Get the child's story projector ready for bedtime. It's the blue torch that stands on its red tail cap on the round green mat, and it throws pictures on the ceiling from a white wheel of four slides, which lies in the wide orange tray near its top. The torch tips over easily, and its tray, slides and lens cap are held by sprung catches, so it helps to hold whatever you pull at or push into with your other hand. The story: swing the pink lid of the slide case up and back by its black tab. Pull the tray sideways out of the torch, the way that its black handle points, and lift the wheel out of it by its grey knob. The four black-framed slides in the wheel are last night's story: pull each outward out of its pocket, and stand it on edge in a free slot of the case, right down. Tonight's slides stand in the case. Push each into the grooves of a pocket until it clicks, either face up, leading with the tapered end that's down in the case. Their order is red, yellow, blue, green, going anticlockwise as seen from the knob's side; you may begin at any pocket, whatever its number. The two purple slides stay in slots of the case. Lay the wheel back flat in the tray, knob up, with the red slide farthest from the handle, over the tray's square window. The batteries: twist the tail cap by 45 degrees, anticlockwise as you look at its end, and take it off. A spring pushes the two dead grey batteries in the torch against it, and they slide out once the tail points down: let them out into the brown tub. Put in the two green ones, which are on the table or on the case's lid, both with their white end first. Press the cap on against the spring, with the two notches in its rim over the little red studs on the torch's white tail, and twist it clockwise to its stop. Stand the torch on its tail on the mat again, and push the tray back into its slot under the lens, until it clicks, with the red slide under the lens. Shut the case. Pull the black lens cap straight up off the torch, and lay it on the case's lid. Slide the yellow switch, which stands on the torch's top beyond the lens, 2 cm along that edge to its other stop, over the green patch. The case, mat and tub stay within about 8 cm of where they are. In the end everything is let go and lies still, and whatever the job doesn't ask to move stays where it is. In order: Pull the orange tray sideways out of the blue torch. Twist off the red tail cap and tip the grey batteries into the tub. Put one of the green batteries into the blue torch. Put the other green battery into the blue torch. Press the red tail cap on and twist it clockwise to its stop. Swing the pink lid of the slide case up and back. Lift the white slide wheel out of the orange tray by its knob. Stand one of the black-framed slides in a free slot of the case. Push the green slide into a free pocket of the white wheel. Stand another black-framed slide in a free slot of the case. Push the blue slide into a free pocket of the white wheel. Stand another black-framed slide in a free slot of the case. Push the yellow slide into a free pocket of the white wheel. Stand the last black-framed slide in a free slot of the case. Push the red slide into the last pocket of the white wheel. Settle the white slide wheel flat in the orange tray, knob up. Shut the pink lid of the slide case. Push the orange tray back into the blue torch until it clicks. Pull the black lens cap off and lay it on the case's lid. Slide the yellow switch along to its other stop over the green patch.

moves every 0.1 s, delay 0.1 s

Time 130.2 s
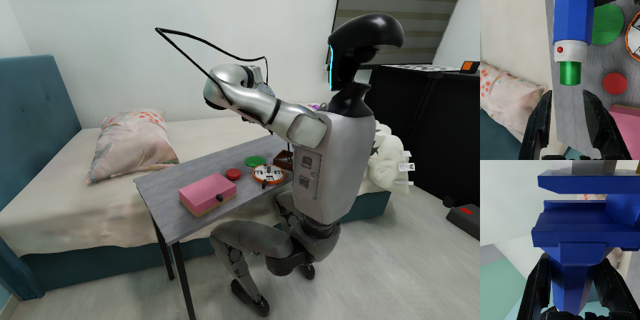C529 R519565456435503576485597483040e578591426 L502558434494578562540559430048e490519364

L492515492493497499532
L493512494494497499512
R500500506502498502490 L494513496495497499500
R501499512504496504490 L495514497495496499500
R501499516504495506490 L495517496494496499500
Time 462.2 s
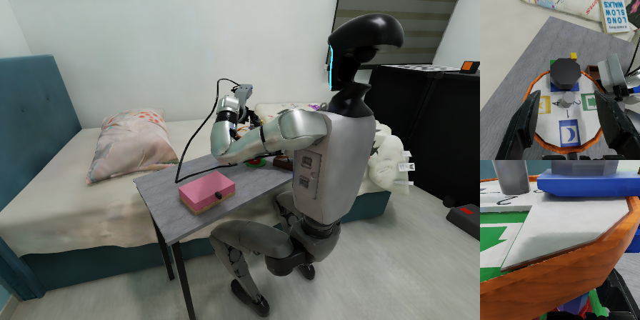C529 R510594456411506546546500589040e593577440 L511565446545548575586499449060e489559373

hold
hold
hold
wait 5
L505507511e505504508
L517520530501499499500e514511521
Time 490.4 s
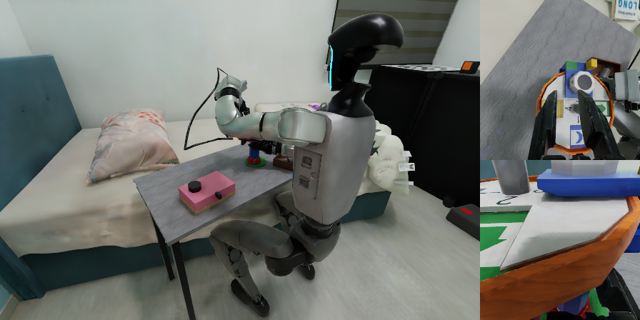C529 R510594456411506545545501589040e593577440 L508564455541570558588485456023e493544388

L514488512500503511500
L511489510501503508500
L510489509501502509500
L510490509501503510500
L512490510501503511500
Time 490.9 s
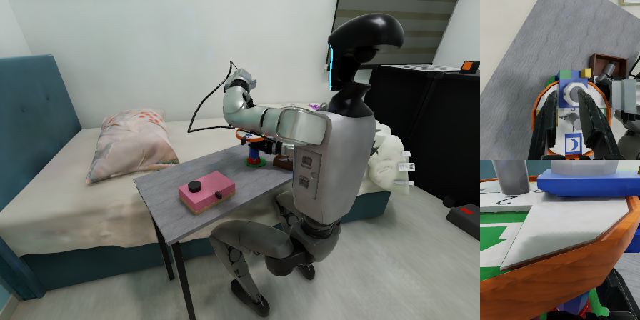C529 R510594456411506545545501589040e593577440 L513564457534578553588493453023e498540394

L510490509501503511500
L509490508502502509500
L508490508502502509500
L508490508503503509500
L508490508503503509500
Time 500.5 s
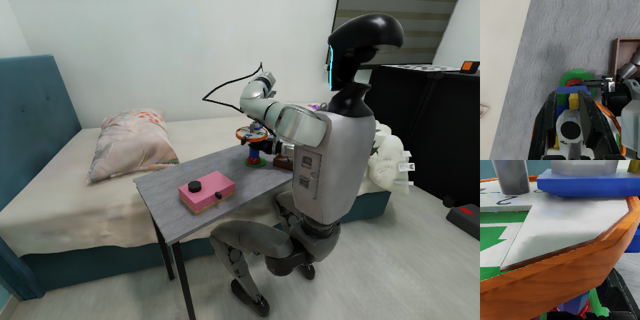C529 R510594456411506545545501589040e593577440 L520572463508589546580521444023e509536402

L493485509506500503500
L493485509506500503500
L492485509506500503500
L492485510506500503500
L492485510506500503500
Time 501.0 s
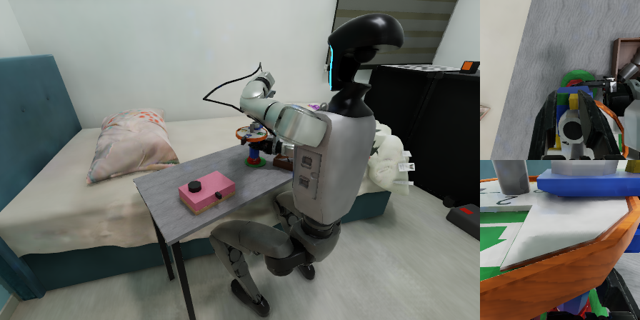C529 R510594456411506545545501589040e593577440 L519572464509589546580521444023e509535402

L492485510506500503500
L494485509506500503500
L494485509506500503500
L496485508506500504500
L496485508506500504500
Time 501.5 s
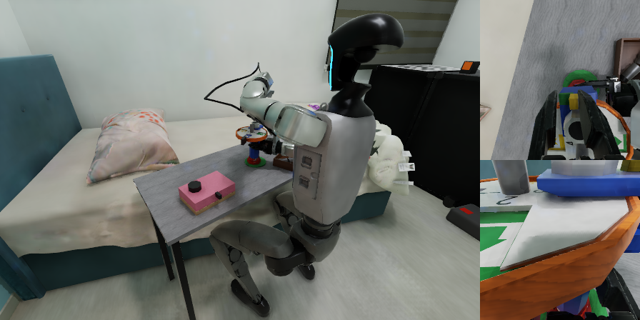C529 R510594456411506545545501589040e593577440 L518572464509588546580521444023e509535402

L496485508506501504500
L496485508506500503500
L496485508506501503500
L496485507506501503500
L497485508506501503500
L496485508506500503500
L495485507506500503500
L497485507506500503500
L496485508506500503500
L495485508506500503500
L496485507506500503500
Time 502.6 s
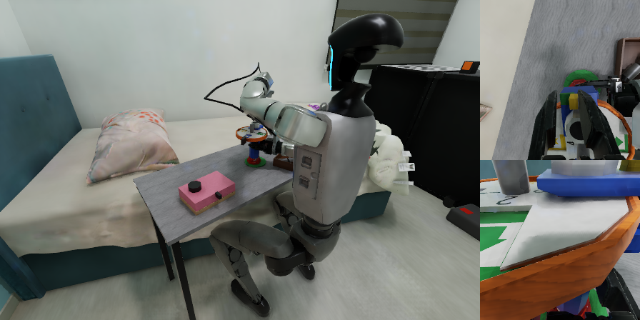C529 R510594456411506545545501589040e593577440 L518572464508588546580521444023e509535402

L497485507506501503500
L496485507506500503500
L495485508505500502500
L495485508505500502500
L496485507505500502500
L497485507506500503500
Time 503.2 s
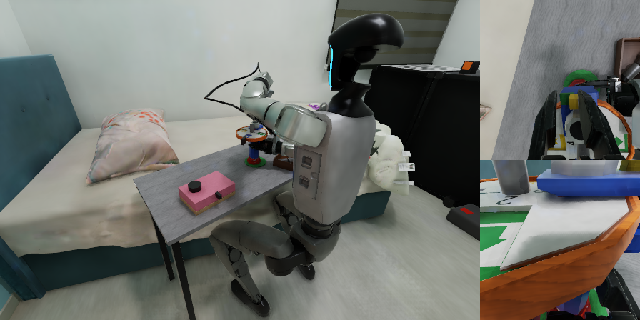C529 R510594456411506545545501589040e593577440 L518572464509588546580521444023e509535402

L497485507506500503500
L496485507506500503500
L496485507506500503500
L496485507506500503500
L496485507506500502500
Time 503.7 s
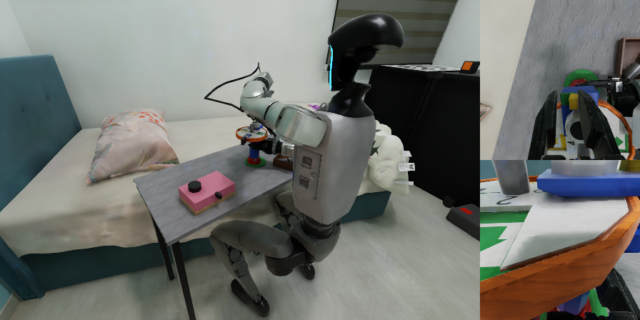C529 R510594456411506545545501589040e593577440 L518572464508588546580522445023e509535402

L496485507506500502500
L496485507506500502500
L495486508505500502500
L494486508505500502500
L494486507505500502500
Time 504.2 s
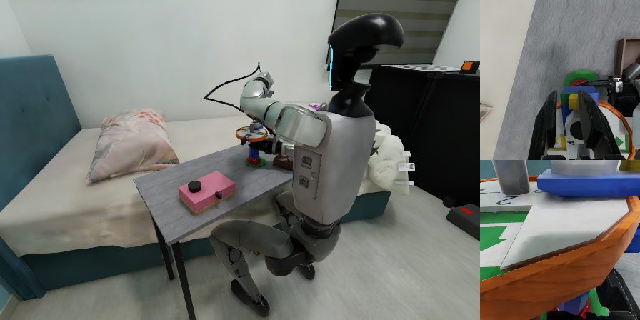C529 R510594456411506545545501589040e593577440 L518572464509588546580521444023e509535402

L493485507506501503500
L493485508506500503500
L492485508506500503500
L492486507506500503500
L493486507506500503500
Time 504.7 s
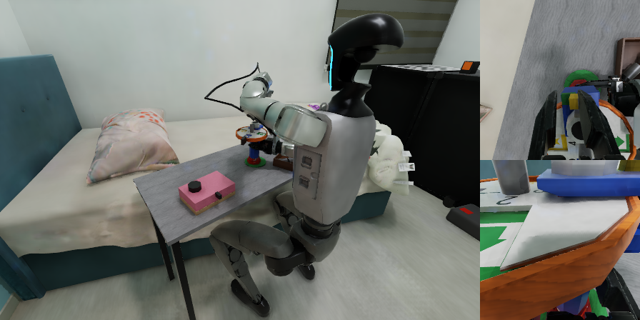C529 R510594456411506545545501589040e593577440 L517572465509588546580521444023e509535402

L493485507506500503500
L492486507505499503500
L493486507505499503500
L493486507506499504500
L494485507506499504500
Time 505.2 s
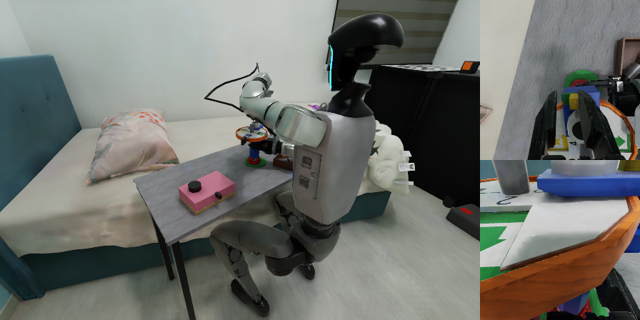C529 R510594456411506545545501589040e593577440 L517572465510588546580521443023e509535402

L494485507506499504500
L493486507505499503500
L493486507505499503500
L493486507506499503500
L494485507506500503500
L494485507506500503500
L492486507505499503500
L493486507505499503500
L493485507506499503500
L494485507506499503500
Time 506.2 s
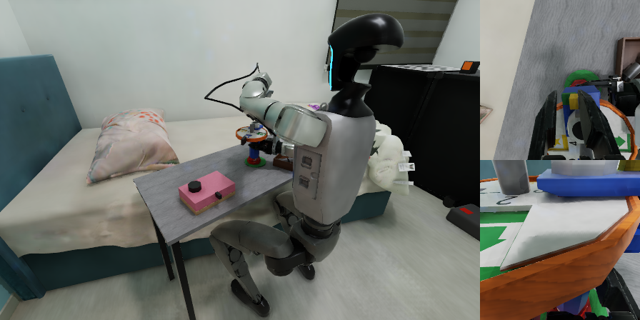C529 R510594456411506545545500589040e593577440 L517572465510588546580521443023e509535402

L494485507506499503500
L492486507505499503500
L492486507506499503500
L493486507506499503500
L494485507506499504500
L493485507505498503500
L492486507505499503500
L495480506506499503500
L497474505506499503500
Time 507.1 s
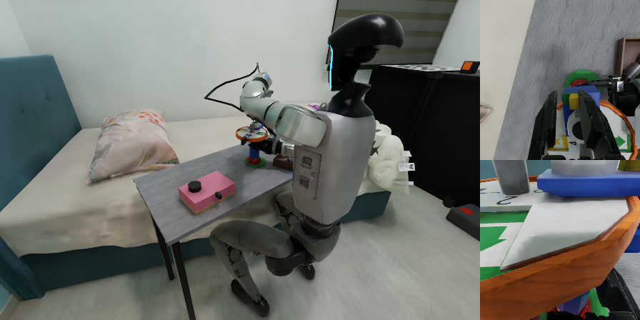C529 R510594456411506545545501589040e593577440 L517572465509588546580521443023e509535402

L497471504506499503500
L497469504506499502500
L499468503506500501500
L499471503506500501500
L499477498506501495500
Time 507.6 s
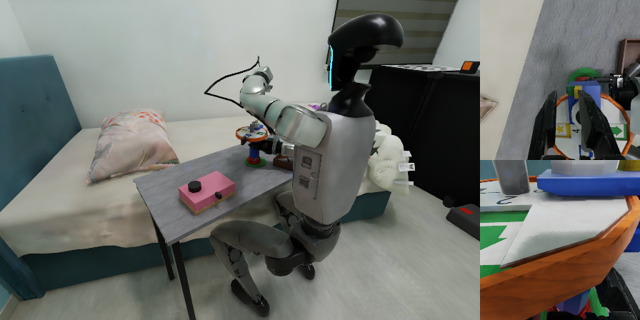C529 R510594456411506545545501589040e593577440 L515566464506588548582523447023e507532400

L498480495507501491500
L496480493508500488500
L498481494509500487500
L497481494509500487500
L497480494510501487500
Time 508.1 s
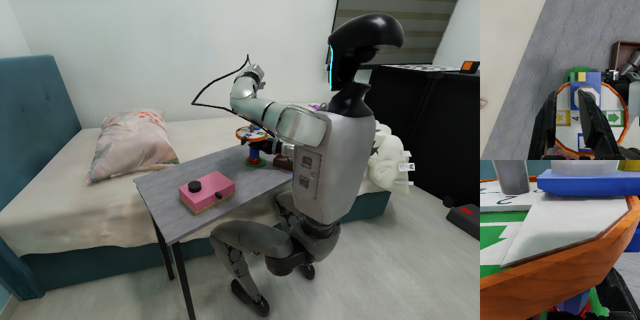C529 R510594456411506545545501589040e593577440 L511564459517584552587512452023e500534395

L499480497509501490500
R500500500501500500537 L499480497509501490500
R500500500500500500537 L498480496509501489500
R500500499500500500532 L494480493510500488500
R499499498500499500512 L497479496510501491500
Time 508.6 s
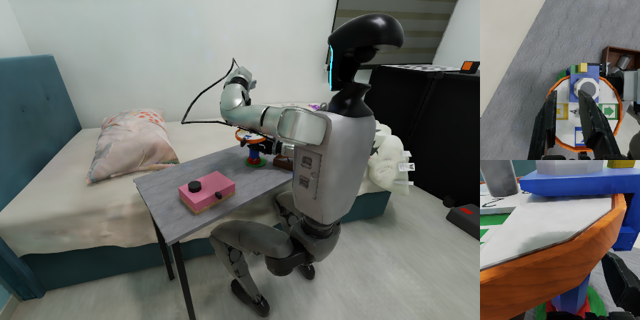C529 R510594457412506546546500589074e593577439 L507564454529577556590499456023e494539389

R499499498 L498478497510501491500
R499499498 L497479496510500491500
R499498498 L494480493510499489500
R499498499 L496479495511500491500
R498498498 L495479495511500492540
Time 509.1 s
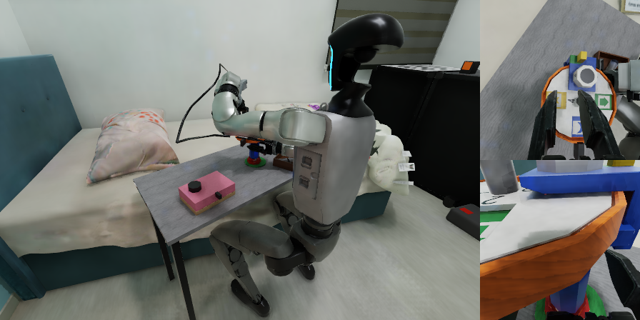C529 R510594457412506546546500589075e593577439 L503563450537570561590487459023e490543383

R498498498 L495479494511499493540
R498498498 L494480492511499493540
R498498498 L494480492511499494523
R498498498 L495480495510499496511
R502498496 L496481495510499497500
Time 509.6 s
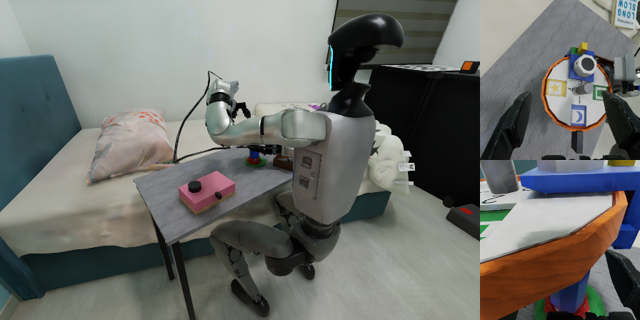C529 R510595457412507546546500589075e594577439 L500563445542562567590479463079e487548376

R506498494 L495483493509499498500
R509497492 L493485490509498499500
R509496491 L493485491510498499500
R508496490 L494485491510498499500
R508496490 L494484491510497500500
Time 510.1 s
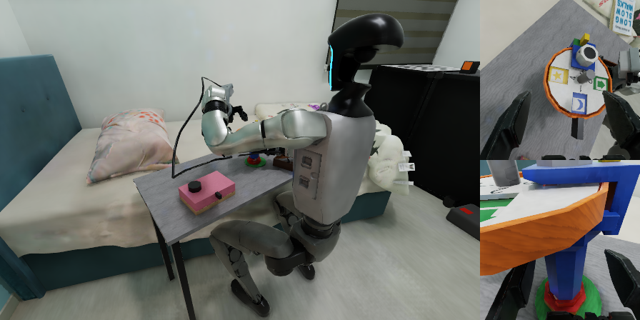C529 R514595455412507547547501588075e596576439 L497565439541557571591476466079e486552369

R507496492 L495483493510498501500
R507496492 L495484493510498501500
R507497492 L493485492509498501500
R507497491 L492486491510497501500
R507497492 L492486491510497502500
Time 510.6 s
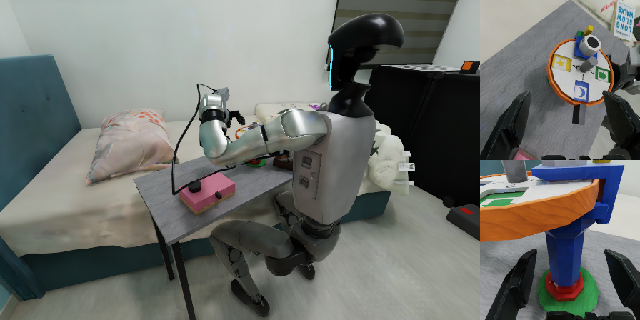C529 R518595453412507547547500588075e600575439 L494566434539554575592475470079e487556362

R507497491 L493486491510497502500
R508497492 L492485491509497502500
R508497491 L492486491509497502500
R507497492 L492486491509498502500
R506497492 L493486492509498503500
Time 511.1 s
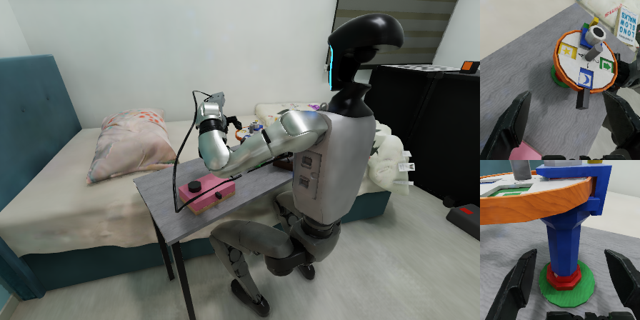C529 R522594451412507547547500588075e603574438 L491568428535550579593474475079e488559355

R506498492 L494485493509498503500
R506498492 L495486494508498503500
R505498493 L494486495508499503500
R504498494 L494486496508499503500
R504498494 L495486497507499503500
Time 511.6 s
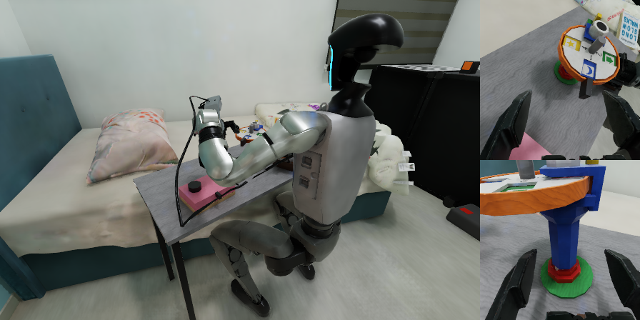C529 R525594450412507547547500588075e605573437 L489569424533547582594474477079e489561350

R503498494 L495486497507499503500
R503498493 L495487498507499503500
R503499494 L495487498507499503500
R503499494 L496487499506499503500e500496493
R502499495 L496487499506499503500e500495493
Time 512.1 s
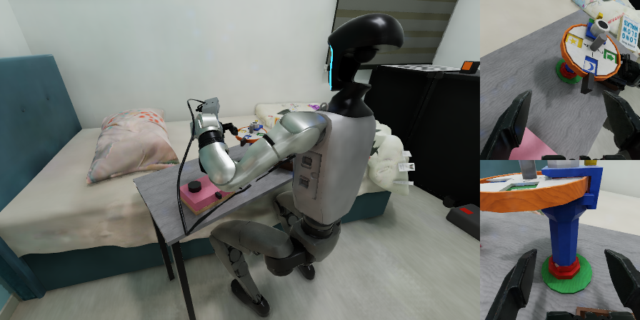C529 R526594449412506547547500588075e606572437 L487570421530545584595475480079e491562346

R502499495 L497487499506500503500
R502499495 L498488500506500503500
R502499495 L497487500506500503500
R501499495 L498486500506500503500
R501500495 L498486501506500503500
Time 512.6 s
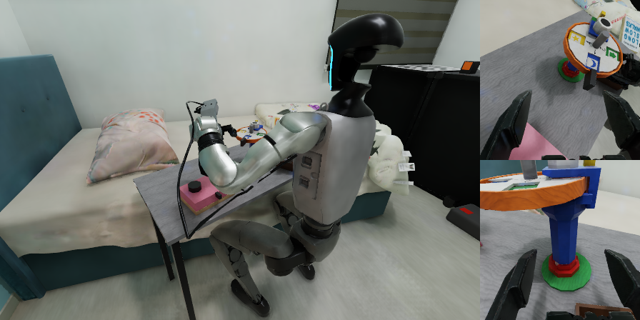C529 R527593448412506547547500588075e607572437 L487570420529545585595474481079e491562344

R501500495 L498486501506500503500
R501500495 L497487501506500503500
R501499495 L498487500506500503500
R502499495 L498487501505500503500
R502499495 L497487501505500503500
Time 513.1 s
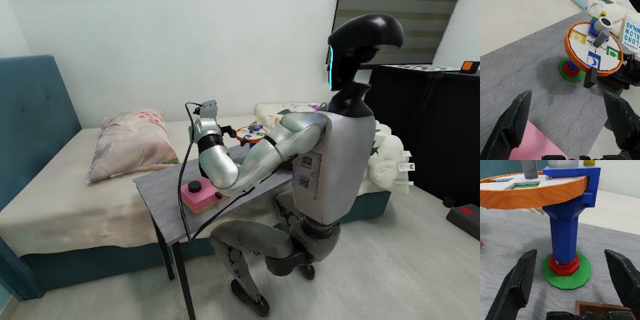C529 R528593448412506547547500588075e607572437 L486570419528544585595475481079e492562343

R501500495 L497488501505500503500
R501500495 L497488500506500503500
R501500495 L496488500506499503500
R501500495 L497487501506500503500
R501499496 L498487502505500503500
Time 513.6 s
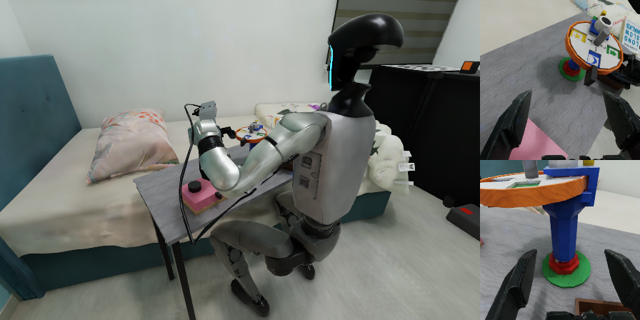C529 R529593447412506547547500588075e608572436 L486571418528543586595474482079e492562342

R500500496 L498487503505500503500
R500500496 L498487503505500503500
R500500496 L498488503504500503500
R499500495 L498488503504500503500
R499500496 L498488503504500503500
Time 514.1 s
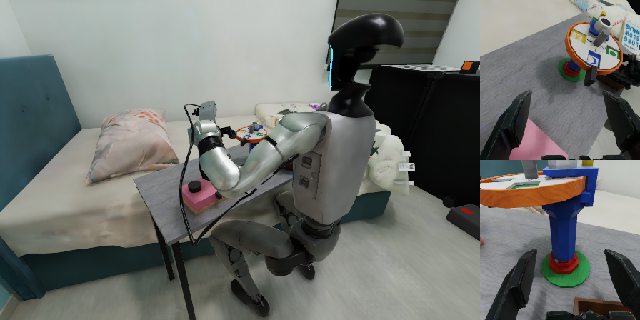C529 R529593448412506547547500588075e608572436 L486571418528543586595474482079e492562342

R499500496 L498487503505500503500
R499500496 L498487503505501503500
R500500496 L499489503504501503500
R500500496 L500490502504501503500
R499500496 L499492502503500503500
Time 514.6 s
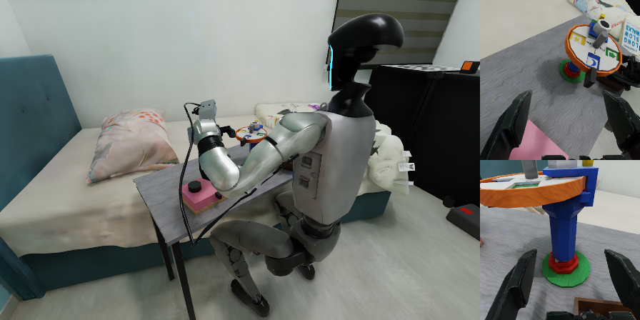C529 R529593448412506547547500588075e608572436 L485569418528542586595475481079e492562342

R499500496 L499492502503500503500
R500500497 L498492502503500502500
R499500496 L498492502503500502500
R499500497 L498492502503500502500
R500500497 L499492502503500502500
R499500497 L499492502503500502500
R499500497 L499492502503500502500
R500500497 L499492502503500502500
R500500497 L499492501503501502500
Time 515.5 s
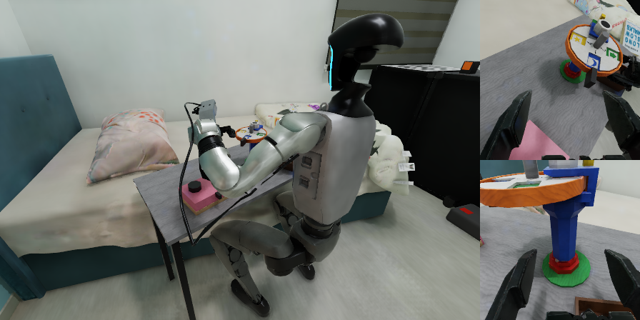C529 R529593447412506546547500589075e608572436 L485569418527542587595476482079e492562342

R499500497 L499493501503501501500
R499500497 L499493501
R500500497 L498495501
R499500497 L498495501
R499500497 L498495501
R500500497 L498495501
R499500497 L498495501
R499500497 L499496501
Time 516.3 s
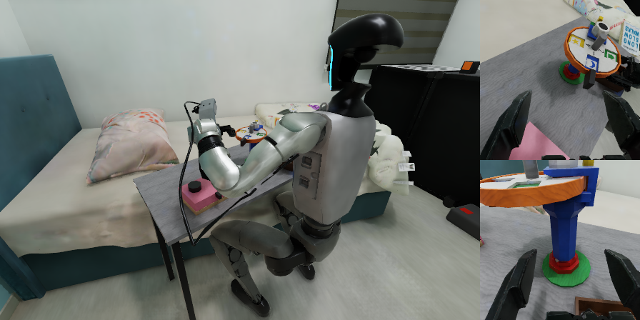C529 R529593447412506546547500589075e608572436 L485568418528541587595477481079e492562342

R500500497 L499497501
R499500497
R499500497
R499500497
R499500497
R499500497
R500500497
R500500498
hold
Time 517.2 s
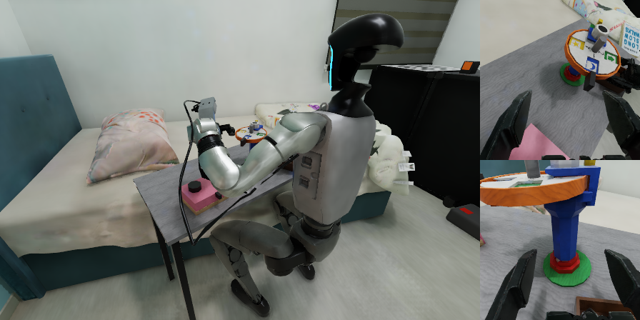C529 R529593447411506546546500589075e608572436 L485568418527540587595477480079e492562342

hold
hold
hold
hold
hold
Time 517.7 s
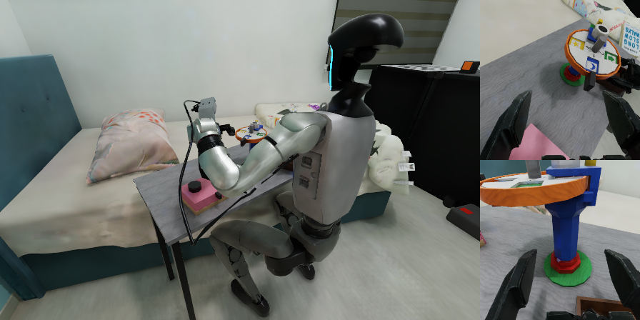C529 R529593447411506546546500589075e608572436 L485568418527540587595477480079e492562342

hold
hold
hold
hold
hold
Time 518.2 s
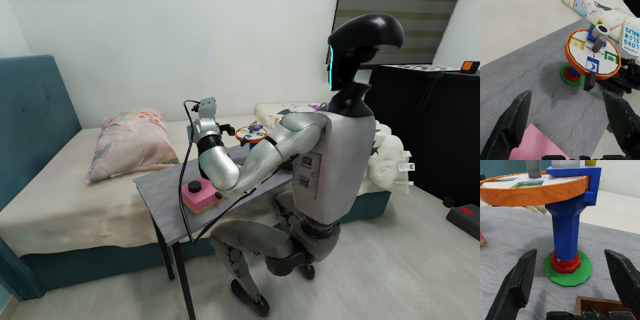C529 R529593447411506546546500589075e608572436 L485568418527540587595477480079e492562342

done
